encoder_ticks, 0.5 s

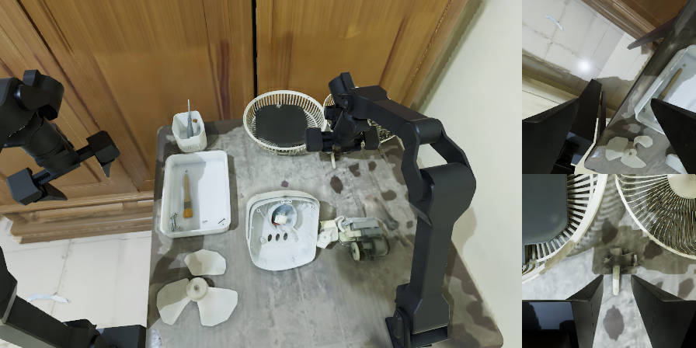R joints 7 121 95 -50 3 10, 460 -265 47, 25 -2 -97, -6 -100 1, 32. L joints 3 97 96 -85 0 -30, 314 325 181, 7 0 -100, 53 -85 4, 86. Camera -61 -6 710, 57 -5 -82, -9 -100 0
2123,3428,3134,1480,2079,2157,32,2078,3151,3140,1080,2049,1712,86

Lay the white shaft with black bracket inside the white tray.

2126,3418,3033,1605,2087,2163,32,2078,3151,3140,1080,2049,1712,85
